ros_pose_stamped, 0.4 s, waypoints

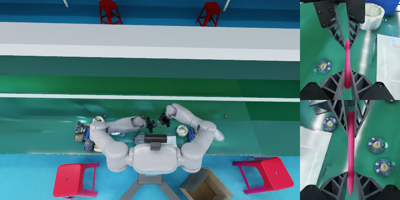R 352 -97 93, -18 30 -94, 95 28 -9, 7. L 335 -35 100, 17 -67 -72, -97 -24 0, 7. Camera -119 41 1436, 48 -2 -88, 0 -100 2
right_pose: {position: {x: 0.3520, y: -0.0971, z: 0.0933}, orientation: {x: -0.594, y: -0.784, z: -0.066, w: 0.164}}
right_gripper: {position: 0.0071}
left_pose: {position: {x: 0.3351, y: -0.0348, z: 0.1005}, orientation: {x: 0.732, y: -0.571, z: 0.295, w: 0.228}}
left_gripper: {position: 0.0074}

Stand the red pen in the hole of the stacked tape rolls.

right_pose: {position: {x: 0.3519, y: -0.0972, z: 0.0933}, orientation: {x: -0.593, y: -0.785, z: -0.069, w: 0.167}}
right_gripper: {position: 0.0256}
left_pose: {position: {x: 0.3352, y: -0.0348, z: 0.1006}, orientation: {x: 0.731, y: -0.571, z: 0.295, w: 0.228}}
left_gripper: {position: 0.0000}
